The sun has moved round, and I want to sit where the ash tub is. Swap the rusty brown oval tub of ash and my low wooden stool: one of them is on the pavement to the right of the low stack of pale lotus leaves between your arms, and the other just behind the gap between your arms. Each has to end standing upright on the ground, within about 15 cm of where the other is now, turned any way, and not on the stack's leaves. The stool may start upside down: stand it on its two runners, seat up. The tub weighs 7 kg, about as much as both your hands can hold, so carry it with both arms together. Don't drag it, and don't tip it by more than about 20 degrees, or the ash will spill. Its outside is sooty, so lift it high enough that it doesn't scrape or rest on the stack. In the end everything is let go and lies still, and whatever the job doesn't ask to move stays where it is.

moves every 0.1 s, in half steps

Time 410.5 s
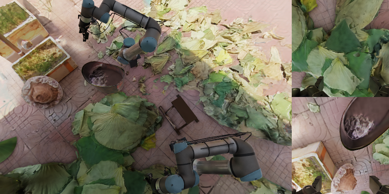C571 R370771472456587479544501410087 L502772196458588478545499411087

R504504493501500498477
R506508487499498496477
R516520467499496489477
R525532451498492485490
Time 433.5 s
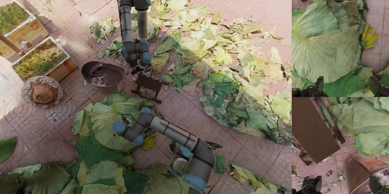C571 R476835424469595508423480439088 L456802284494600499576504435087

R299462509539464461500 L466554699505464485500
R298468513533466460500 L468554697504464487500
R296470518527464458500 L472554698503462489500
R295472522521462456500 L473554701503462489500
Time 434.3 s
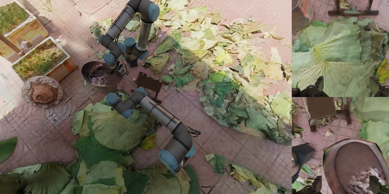C571 R428828428497597522447517417088 L449814332503600502593498462087

R295482535489450459500 L479552703502460501500
R295484535484448462500 L480552701501460502500
R294490534479446465500 L481550697503460505500
R294494532476444468500 L482548693503460505500
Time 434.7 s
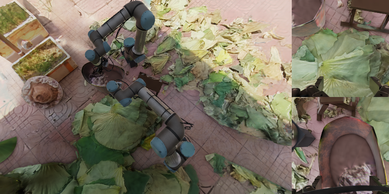C571 R403826432509598518470519407088 L447820356502600503598499478087

R293504530475442472500 L483546689504460507500
R293510530472442475500 L484544685503462509500
R294520534471442479500 L488544680505462510500
R296528539470442483500 L489546676505464510500
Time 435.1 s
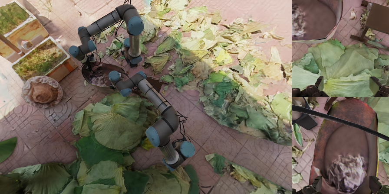C571 R379826435517598510495511401088 L445826379498600504600502495087

R298538548469444486500 L495550672507464511500
R301546558468444488500 L500554669507464511500
R316556564469448491500 L502558659508466509500
R327562567471450493500 L505562650508468509500
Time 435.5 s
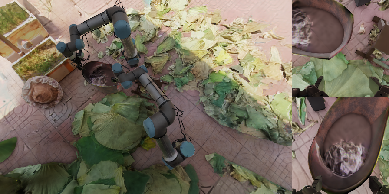C571 R355831442521598502518498402088 L444832399493600506599507510087

R370572557476462497500 L504570618507476506500
R407580545482470499500 L504578593505482504500
R445574530488482498500 L501572561503488503500
R472564517492490500500 L499562537502494501500
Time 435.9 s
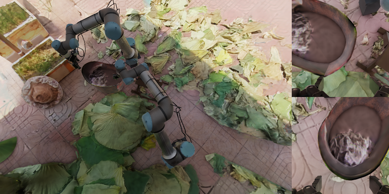C571 R342839447522598496531489406087 L445840411490599508598508518087

R489546507496494499500 L498544520
R497530503 L499528510
R499518502 L498516506
R500512500 L501510502
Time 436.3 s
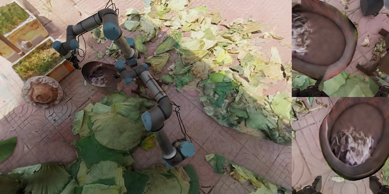C571 R342843448522597496533488406087 L444844412490599508598508519087

R500508500 L501506502
R500506500 L502504501
R500504500 L502504501
hold
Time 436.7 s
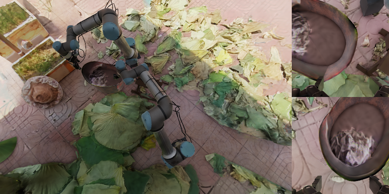C571 R342844448522597496533488406087 L444845413490599508598508519087

hold
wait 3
R499504504 L496504505
R498510508 L495508509
R497526516 L491522524499498502500
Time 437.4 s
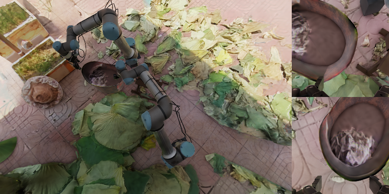C571 R341845449522597495533488406087 L444845413490599508598508519087

R497542524 L487534536
R504562522 L485558535
R510578516 L485576529
R514578508 L485578521
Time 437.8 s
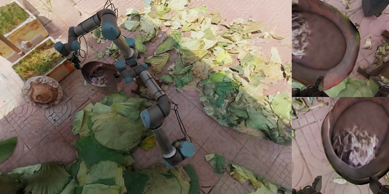C571 R342851451522597495533488406087 L443852417490599508598509520087

R515572505 L488574513
R512560502 L491562510
R510548501 L492552506
R508538500 L493542502
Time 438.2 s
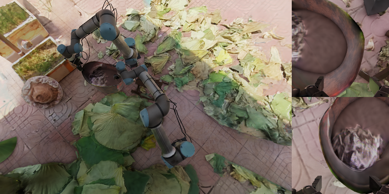C571 R343859451522597495533488406087 L442860418489599508598509520087

R506532500 L495536503
R504522499 L496524501
R504514499 L496516499
R502508499 L496508499
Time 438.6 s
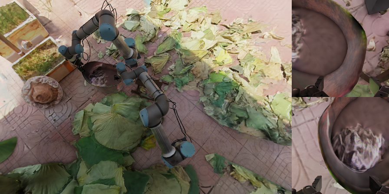C571 R344862451522597495533488406087 L442863419489599508598509520087

R502504499 L497504497
L497502497
hold
hold
R500502500504520499460 L498500499502476499460
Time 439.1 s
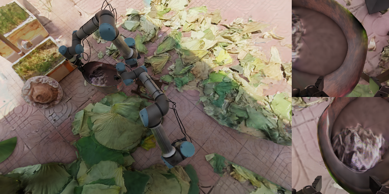C571 R344862451522597495533488406087 L441863419489599508598509520087

R500500500509542498460 L498500499505454497460
R500500500509540498460 L500500500505456497460
R500500500507534498490 L500500500505466497490
R500500500504520499460 L502500501502480499460
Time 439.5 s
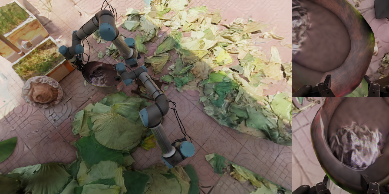C571 R344862451522597496519491402054 L441864418489599508593507536055

R500500500502510499460 L501498502502490499460
R501500498501506498460 L501496502501494498460
R501500498499502498460 L501496502500498500460
R501500498498502499460 L501496502500498500460
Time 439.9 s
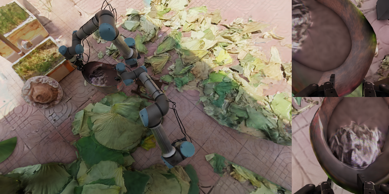C571 R344862451522597496516492402048 L441864418489599508592507538046

hold
hold
hold
hold
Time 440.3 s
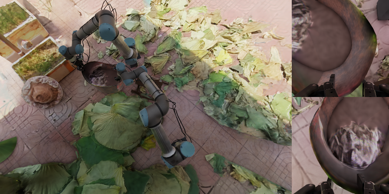C571 R344862451522597496516492402048 L441864418489599508592507539047

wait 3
R501496498 L500492500
R501494498 L499488502
R501490498 L498482501
R501488498 L495476503
R500482500 L494468505
R500478500 L493462504
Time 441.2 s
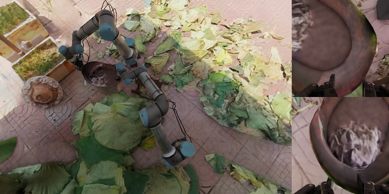C571 R344862451522597495516491402048 L442863418490599507592507539047

R500474500 L490460505
R498470499 L490458505
R496468501 L488458505
R496468501 L491458503
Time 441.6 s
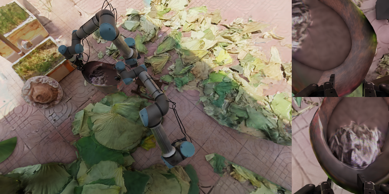C571 R344860451523597495516491402048 L442861418491599506592506539047

R496468501 L491456502
R494468500 L493454502
R494466500 L493454502
R494466500 L493454502
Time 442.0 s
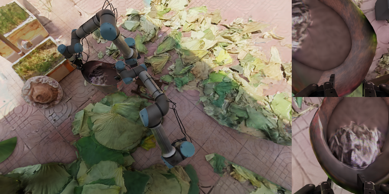C571 R344858451523597495516491402048 L442859418490599506592506539047

R491466502 L493454502
R491464502 L495454503
R491466502 L495454503
R491468502 L495456503
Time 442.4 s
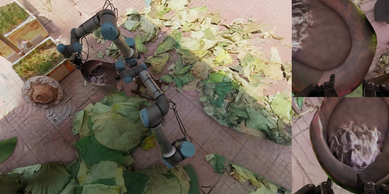C571 R344855451524597495516491402048 L442856418490599506592507539047

R491470502 L493458504
R493472502 L493462504
R496476501 L490466505
R496480501 L490470505
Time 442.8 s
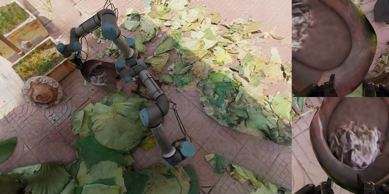C571 R344853451523597495516491402048 L442854418490599506592507539047

R496484501 L490472505
R496486501 L490476505
R496488501 L491478503
R496488501 L493480504
